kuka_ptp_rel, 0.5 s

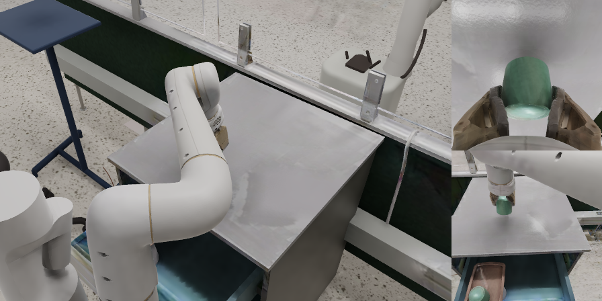R joints 36 4 13 81 -14 77 -132, 592 81 89, 33 9 -94, -5 100 8, 64. Camera -105 -574 914, 56 49 -67, 66 -75 0

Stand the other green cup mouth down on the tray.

PTP_REL {A1 -1.37, A2 -15.09, A3 15.26, A4 16.34, A5 2.67, A6 0.59, A7 14.28}
GRIP(23.6)
